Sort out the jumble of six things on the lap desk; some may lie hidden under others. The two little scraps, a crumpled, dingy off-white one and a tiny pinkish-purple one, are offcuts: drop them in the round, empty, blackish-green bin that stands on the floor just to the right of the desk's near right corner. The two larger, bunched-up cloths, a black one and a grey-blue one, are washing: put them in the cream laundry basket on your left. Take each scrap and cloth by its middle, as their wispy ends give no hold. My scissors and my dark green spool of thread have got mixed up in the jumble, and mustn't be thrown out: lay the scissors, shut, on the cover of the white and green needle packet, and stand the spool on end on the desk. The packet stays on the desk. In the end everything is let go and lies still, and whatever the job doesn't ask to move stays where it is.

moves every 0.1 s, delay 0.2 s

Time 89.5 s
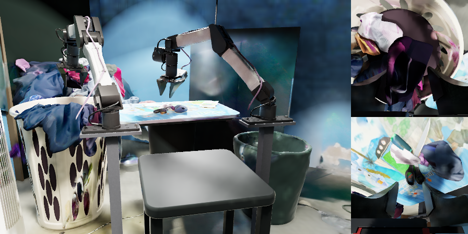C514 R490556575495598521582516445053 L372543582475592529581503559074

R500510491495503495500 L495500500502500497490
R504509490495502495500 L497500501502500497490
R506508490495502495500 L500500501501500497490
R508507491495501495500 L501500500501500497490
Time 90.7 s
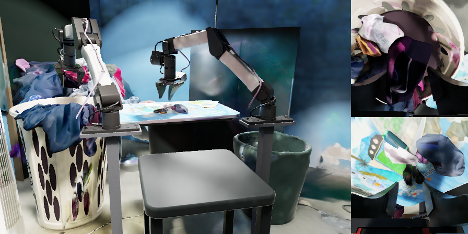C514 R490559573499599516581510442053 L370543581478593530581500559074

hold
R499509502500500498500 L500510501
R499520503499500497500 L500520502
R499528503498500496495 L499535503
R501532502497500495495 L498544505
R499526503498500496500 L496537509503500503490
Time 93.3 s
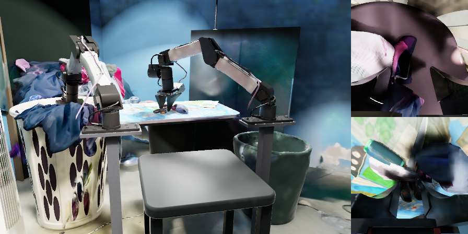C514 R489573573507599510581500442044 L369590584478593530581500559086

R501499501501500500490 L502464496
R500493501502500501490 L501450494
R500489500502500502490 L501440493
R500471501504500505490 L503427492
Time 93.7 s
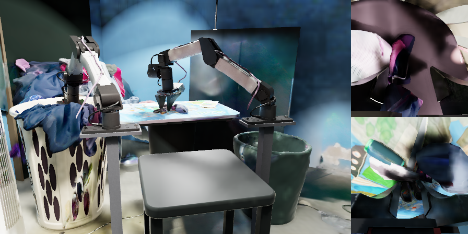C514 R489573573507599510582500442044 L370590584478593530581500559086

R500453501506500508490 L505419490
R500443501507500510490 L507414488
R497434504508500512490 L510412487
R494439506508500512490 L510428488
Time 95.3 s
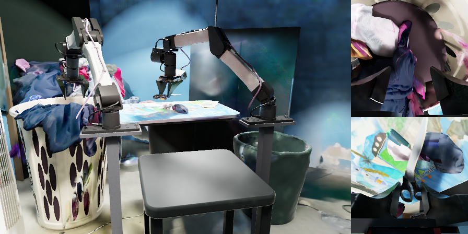C514 R489556573497598517581513443044 L374558579479593529581500558086

R499502502 L501474498503499502500
R499501501 L500481500503499502500
L500492500
hold
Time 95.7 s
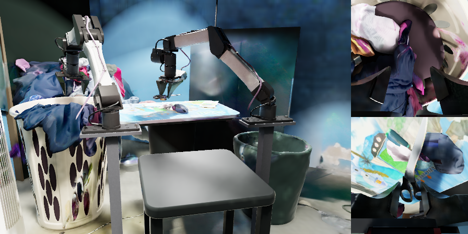C514 R489556573497598517581513443044 L374550578477592531581500559086

L500506499
L500506499
L500506500
L499505500
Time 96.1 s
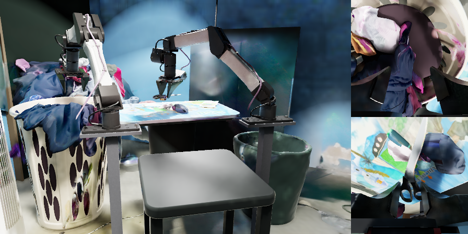C514 R489556573496598517581513443044 L374550578477592532581500559086

L500505500
L499505500
L499505500
L499505500
L499505500
L499505500
L500505500
L500505500
L500505500
L500504500
L500503500
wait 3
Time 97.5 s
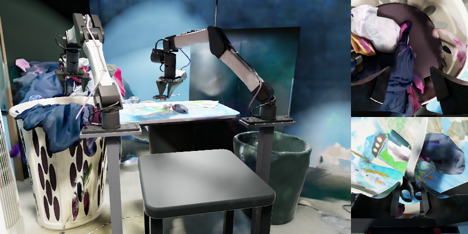C514 R489556573497598517581513443044 L374550578477592531581500559086

R509500505500498499490 L511501500499501499500
R517500510500496499490 L523502499
R527498517500493498490 L536501497499503498500
R532492524502492500490 L543495497500503499500
R531488525502491502490 L538480500504502501500
R531488523502490502490 L535471503507502503500
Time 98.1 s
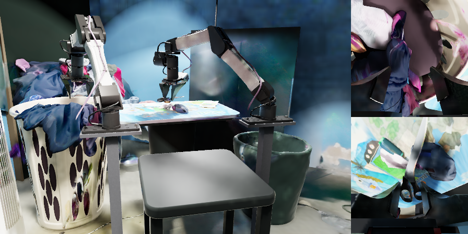C514 R497560576501599515584508446044 L385559576484596524583500556086

R529490523502488502490 L535472503508501503500
R527493520502488501490 L535477501506501502500
R528496520501488501490 L537482500505501501500
R529496521501488501490 L538483500504501501500
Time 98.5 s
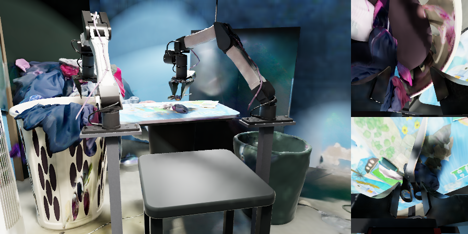C514 R508558583500599516588508453044 L399556576485595526585500552086

R528495520501489501490 L536482499504501501500
R529495521501489502490 L537481499505501500500
R529496520501489502490 L538481498505500500500
R527496518501489502490 L537483498504500500500
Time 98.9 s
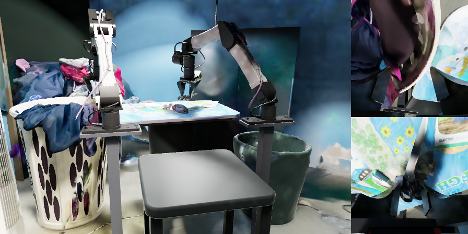C514 R519559590502599517592505461044 L412556575487596525587499549086

R527498519501489502490 L538483499504500500496
R528498520501488502490 L539484498504501500500
R526499519500489503490 L537485496504500499500
R527499520500489503490 L538485496504500499500
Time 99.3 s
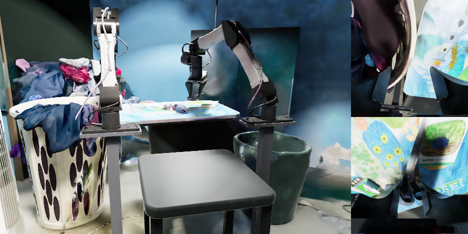C514 R529560595502599517595503468044 L424556575489596525589499546085

R528500519501489503490 L539485496504500499500
R526500518501489502490 L537485496503500499500
R521500515501490502490 L538485496503500499500
R515498514501491503490 L538486495503500499500
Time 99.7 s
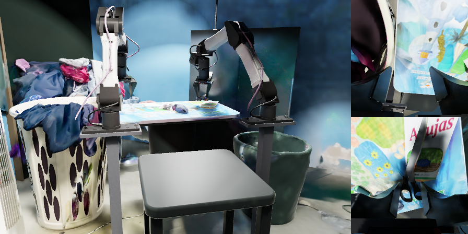C514 R540562601502599516597502476044 L438556574491597525590498543083

R511499511500492503490 L536486494502500499500
R506499507500495503490 L538487492501500498500
R501499504500497503490 L538487492501500498500
R497499502500498504490 L536487493
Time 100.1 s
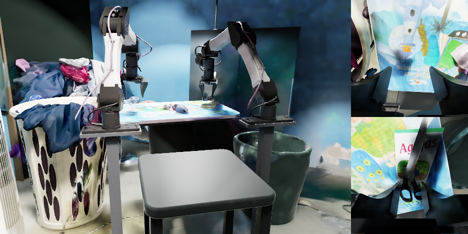C514 R547563605502598517598501482044 L452557574493596525592496539083

R496499501499498504490 L538488493500500498500
R496499500499499504490 L538489494500500498500
R496499500499499503490 L536490495
R497499501 L537492495499500499500
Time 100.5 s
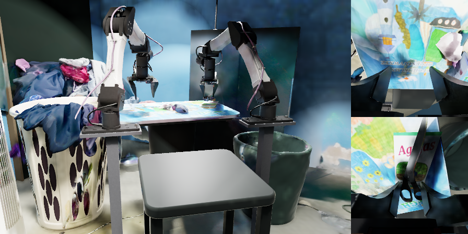C514 R547563606501598517599502485044 L467556572496596527593494535083

R498499501 L538496494497500499500
R499499502 L536496494497500499500
R499499502 L537496494497500499500
R499499502 L537495493497500499500
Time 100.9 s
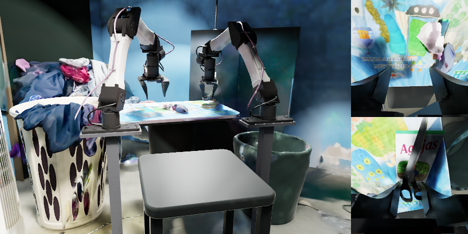C514 R547563606499599517599504485044 L481556572500596527594492532083

R499499502 L535495494497500500500
R499499502 L534496493497500500500
R499499502 L530496493496500500500
R499499502 L525496493496500500500
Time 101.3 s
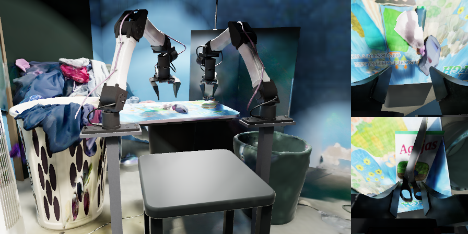C514 R547563606499599517599504485044 L493557571502596526595490529083

R499499502 L519495494497500500500
L513495494497499501500
L510494494497499501500
L509494495497499501500
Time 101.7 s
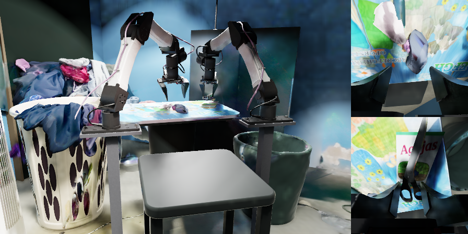C514 R547562606499598517599504485044 L504557570504597525596489527083

L507495495
L506495494
L505495494497500501500
L505495495
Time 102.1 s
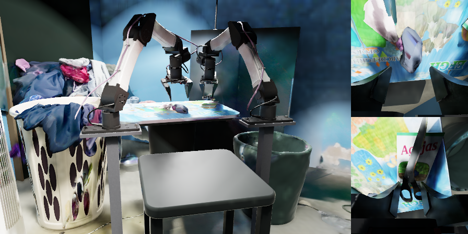C514 R546562606499598517599504485044 L507557570504597525596489527083

L505495496
L503495495
L500494495
L498494495
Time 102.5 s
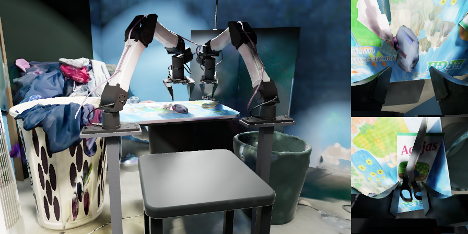C514 R546562606499598517599504485044 L510558570504597524596489527083

L497494496
L497494496
L497494496
L498495497
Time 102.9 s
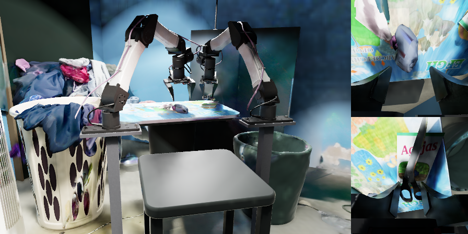C514 R546562607499598517599504485044 L510557570504597524596489527083

L498498497
L498500498
L499501498
hold
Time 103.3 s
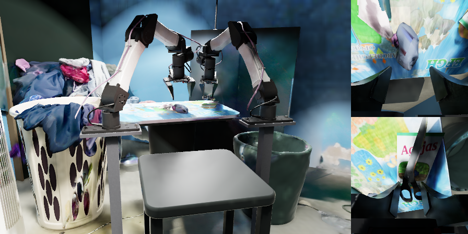C514 R546562607499598517599504485044 L510556569503597522596490527083

hold
hold
R500507500499500500490 L500511499498500501500
R500513500498500499490 L500522498496500503500
R500518500496500498490 L500533498493500504500
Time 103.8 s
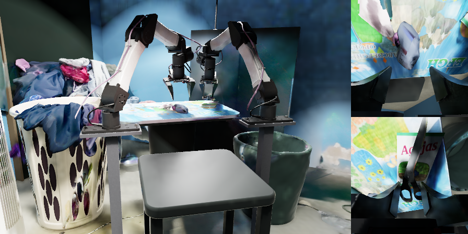C514 R547562606499598517599504485044 L509556569503598522596491528083

R500520501496500498490 L500538498493501505500
R500517501497500499490 L502529500495501503500
R500512500498500499490 L502517501497501501500
R500506501 L504508503
